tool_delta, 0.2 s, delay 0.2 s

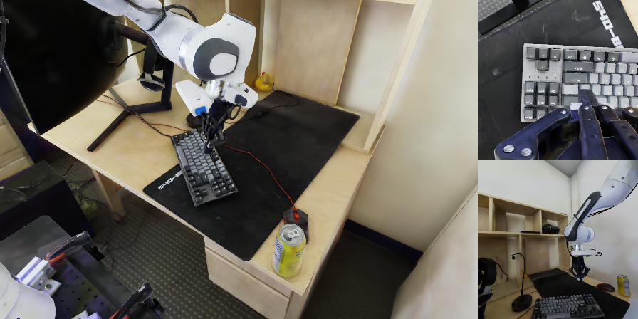R -91 487 623, -27 96 -9, -41 -3 91, 2. Camera 629, 0 64 76, 100 0 0

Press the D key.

R511625528502517504498
